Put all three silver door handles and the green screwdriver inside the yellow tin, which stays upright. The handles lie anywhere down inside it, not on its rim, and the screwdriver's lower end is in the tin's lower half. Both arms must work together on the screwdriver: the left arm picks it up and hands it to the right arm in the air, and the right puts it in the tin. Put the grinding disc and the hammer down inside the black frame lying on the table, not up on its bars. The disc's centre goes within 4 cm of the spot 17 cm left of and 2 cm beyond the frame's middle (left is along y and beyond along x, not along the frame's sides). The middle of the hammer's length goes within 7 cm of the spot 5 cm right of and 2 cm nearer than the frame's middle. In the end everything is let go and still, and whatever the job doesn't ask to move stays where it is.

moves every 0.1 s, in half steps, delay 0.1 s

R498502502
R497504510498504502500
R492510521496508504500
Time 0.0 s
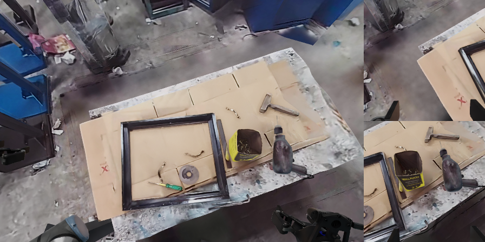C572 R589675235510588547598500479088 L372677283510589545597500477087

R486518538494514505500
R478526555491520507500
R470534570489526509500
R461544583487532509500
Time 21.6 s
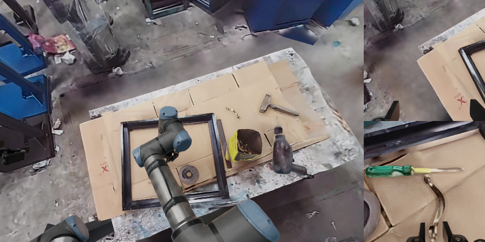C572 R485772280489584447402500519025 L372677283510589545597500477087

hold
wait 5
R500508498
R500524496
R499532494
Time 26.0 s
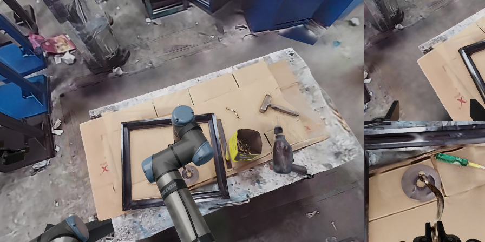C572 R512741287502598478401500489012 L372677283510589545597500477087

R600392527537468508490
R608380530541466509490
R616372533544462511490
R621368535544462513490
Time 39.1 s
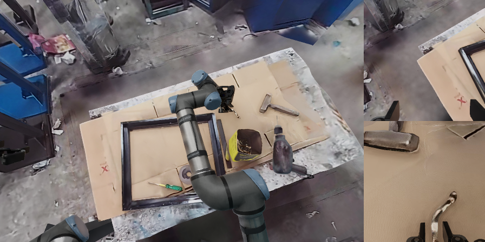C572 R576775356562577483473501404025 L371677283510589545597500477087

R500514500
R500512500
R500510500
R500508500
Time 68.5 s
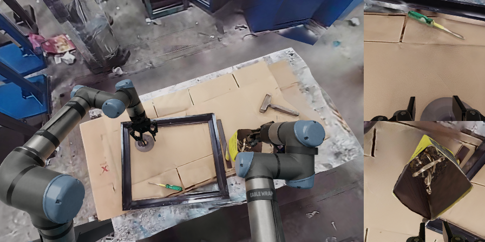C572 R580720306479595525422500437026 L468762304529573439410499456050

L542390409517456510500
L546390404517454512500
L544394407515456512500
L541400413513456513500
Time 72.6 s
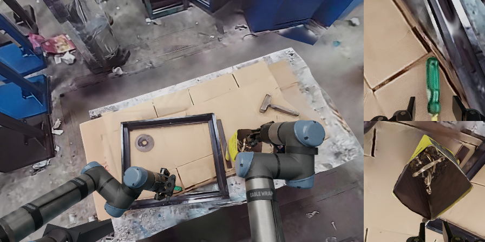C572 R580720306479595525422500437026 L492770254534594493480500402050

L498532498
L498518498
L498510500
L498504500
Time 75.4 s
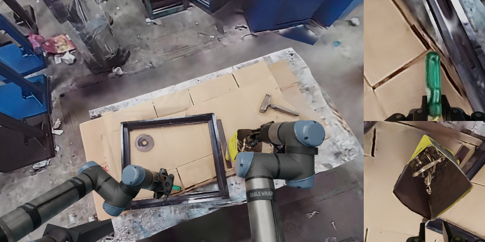C572 R580720306479595525422500437026 L490768255535593491476499403021

L455396551491552475490
L454398553489554473490
L452398554487554473490
L452398554485556473490
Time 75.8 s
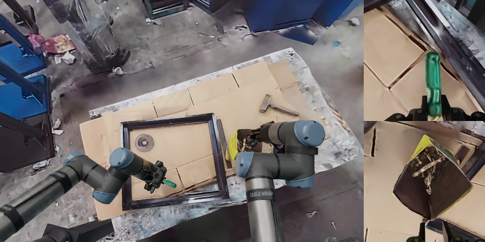C572 R580720306479595525422500437026 L485756260541589479456499410021

L452398554483556474490
L450398554483556474490
L450400554481554476490
L450402554479554476490
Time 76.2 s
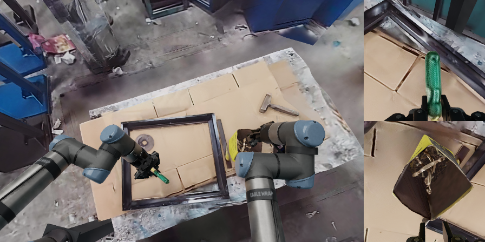C572 R580720306479595525422500437026 L480744267543582463436499423021

L450402554477554478490
L450402554476556481490
L449402552476554481490
L447404552474554483490
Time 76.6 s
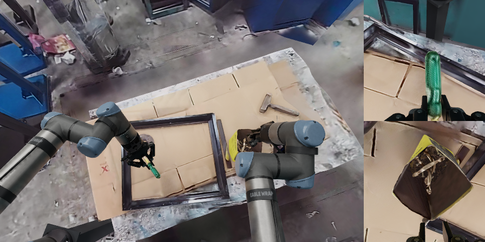C572 R580720306479595525422500437026 L474733273540575446420499440021

L453414546476548487490
L458426539481542488490
L471448527485528494490
L482468518491518495490
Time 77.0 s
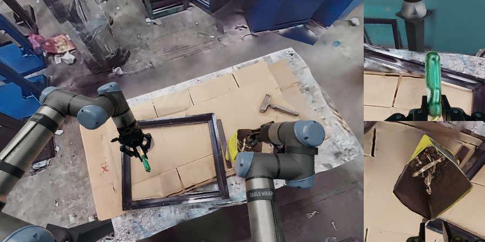C572 R580720306479595525422500437026 L468722279531566432409499458021

L489482509496510498490
L494492505
L498496502
hold
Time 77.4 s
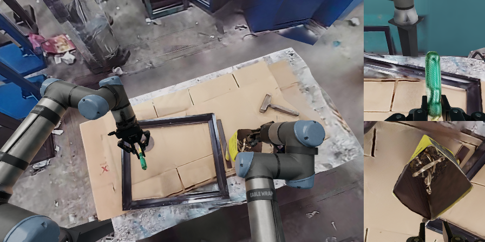C572 R580720306479595525422500437026 L466719281528564429407500463021

hold
hold
hold
R498500500502498498500
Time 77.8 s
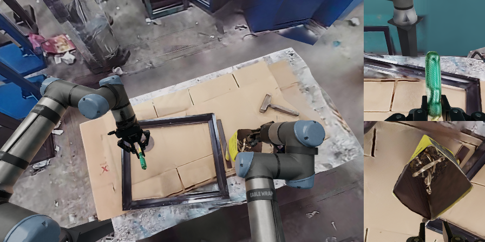C572 R580720306479595525423500437026 L466719281528564428407499463021

R488498499502492496500
R472496499503484494500
R452492499507472489500
R430488500508458485500
R409484498510446481500
R391482496514434478500
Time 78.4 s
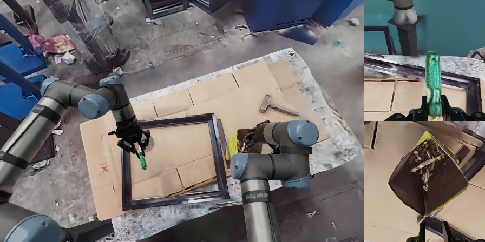C572 R575720306481595525430504429026 L466719281528564429407499463021

R374478492515422474500
R358476486517412472500
R345472481519404468500
R334470474520396466500
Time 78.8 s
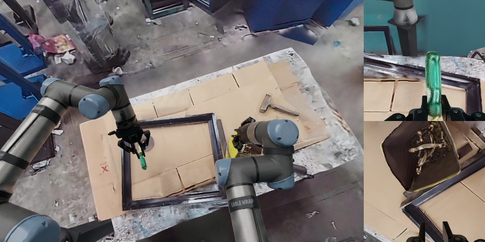C572 R561717305483595525456515412026 L466719281528564429407499463020

R327468467520390464500
R320468458522384463500
R317466450524380461500
R316466442524376461500
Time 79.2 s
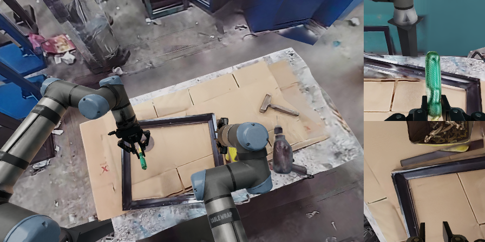C572 R540714302485595526501526404026 L466719281528564429407499463020

R318464436526374459500
R321464429526374459500
R326464423526374459500
R332464418526376459500
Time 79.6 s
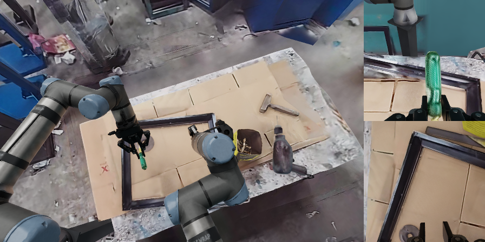C572 R518710294487595529553531421026 L466719281528564429407499463020

R339464413526378459500
R349464412526382461500
R359466411526388463500
R369468412526394465500
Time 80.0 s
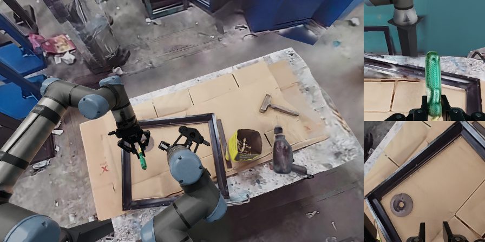C572 R498705284488594532589525462026 L466719281528564429407499463020

R382470415525402467500
R394472419523410469500
R407474426521418472500
R420478434517430476500
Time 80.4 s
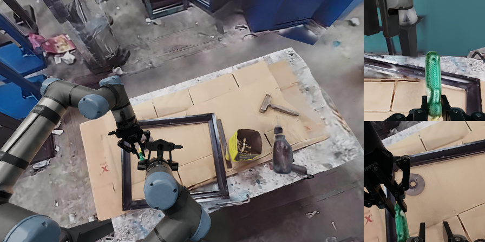C572 R483702274486592536599513504026 L466719281528564429407499463020

R435482443516440480500
R451486453512452485500
R464490466509466489500
R477494478507478493500
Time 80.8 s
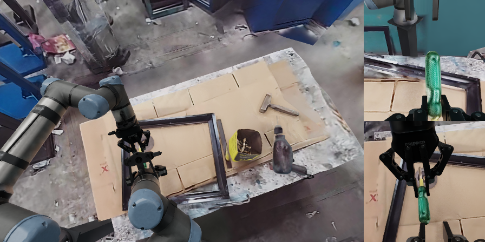C572 R475699267484591539595503531026 L466719281528564429407499463020

R487496487504488496500
R493498495502494498500
R498498498
hold
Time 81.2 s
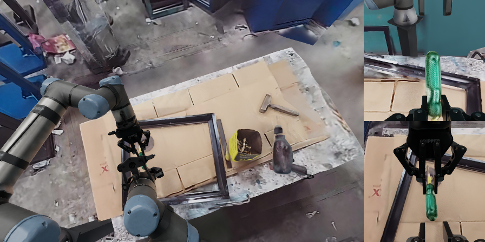C572 R473699265484590539593500537026 L466719281528564429407499463020

hold
hold
R496508504500500500523
R495520511500500500523
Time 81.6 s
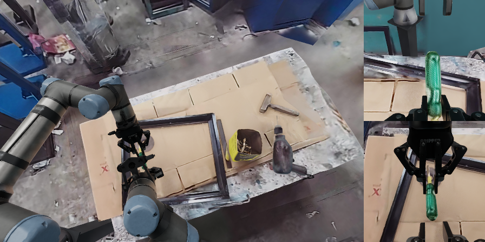C572 R473699265484591539593500538026 L466719281528564429407499463021

R494530515500500500523
R494536517500498500523
R496540517498498500515
R496540519
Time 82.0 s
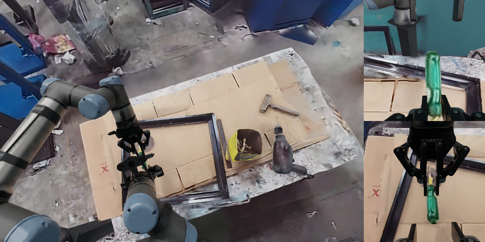C572 R472701266484590539592500538048 L466719281528564429407499463021

R496540519
R496540517
R496538517
R496536515
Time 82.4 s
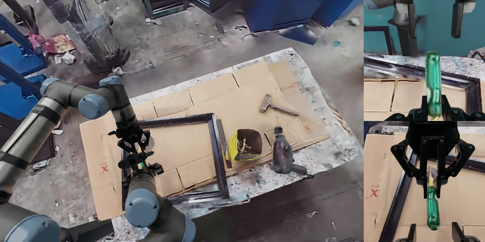C572 R471705268483591539592500539049 L466719281528564429407499463021

R496532515
R497530512
R497528512
R499524510
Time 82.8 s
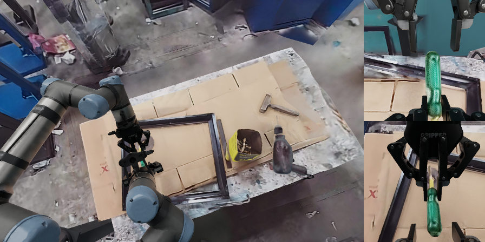C572 R471709270483591539592501539049 L466719281528564429407499463021

R499522508
R499520508
R499518506
R499518506
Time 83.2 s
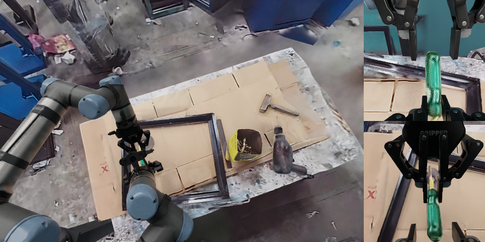C572 R470711271483591539592501539049 L466719281528564429407499463021

R499516506
R501516506
R501514506
R500514504
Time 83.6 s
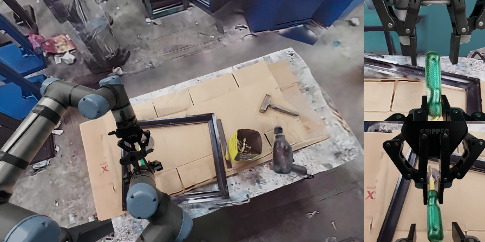C572 R470713272483591539592501539049 L466719281528564429407499463021

R500514504
R500512504
R500512504
R500512504
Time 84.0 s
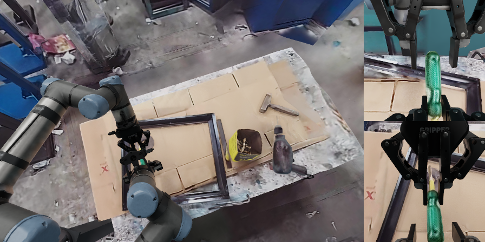C572 R470714272483591539592501539049 L466719281528564429407499463021

R500512504
R500512504
R500512504
R500512504
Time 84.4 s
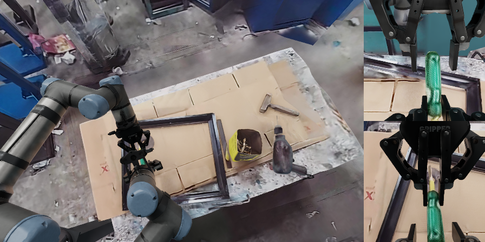C572 R470715272483591539592501539049 L466719281528564429407499463021

R500512504
R500510504
R500508502
R502506502
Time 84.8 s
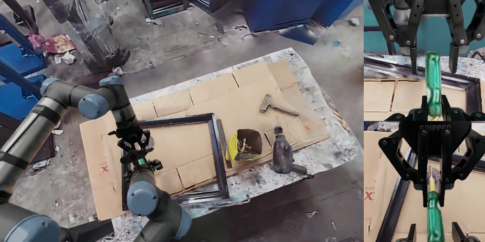C572 R469716273483591539592501539049 L466719281528564429407499463021

R502506502
R502506502
R502504500
hold
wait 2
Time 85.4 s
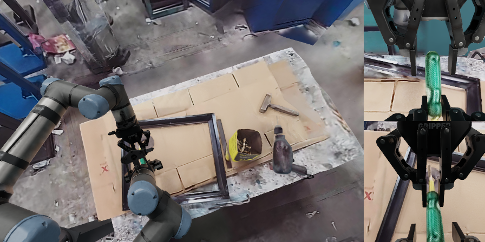C572 R470716273483591539592501539049 L466719281528564429407499463021

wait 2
R500500500500498498460
R500500500500498498460
R500500500500498498460
hold
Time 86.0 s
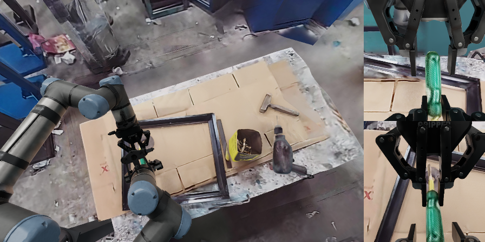C572 R470717273484591538592500539045 L466719281528564429407499463021

R498498502500500500460
R498498500500500500475
R498498500500500500479
R498500500500500500479
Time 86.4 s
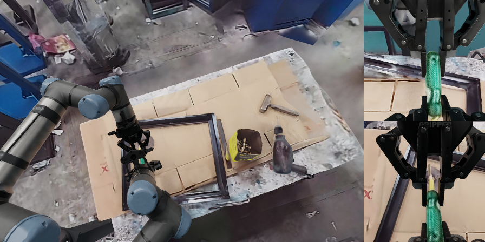C572 R470716273484591538592500539021 L466719281528564429407499463021

R498500500500500500479
R498500500
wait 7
L500500500500500500525
L500500500500500500525
L500498500500500500525
L500498500500500500525
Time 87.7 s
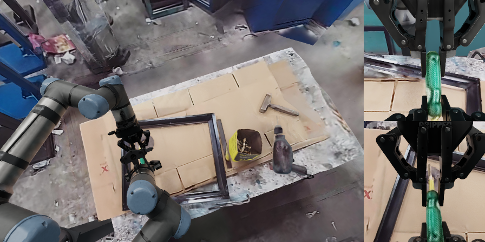C572 R470716273484591538592500539021 L466719281528564429407499463021

L498498502500500500524
L498496504500500500509
L494484517
L489474529
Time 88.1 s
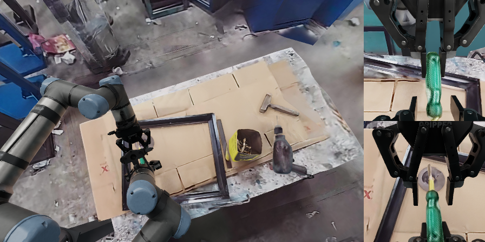C572 R470716273484591538592500539021 L466719281528564429407499463046

L481458548
L475444565
L473442567
L473442565
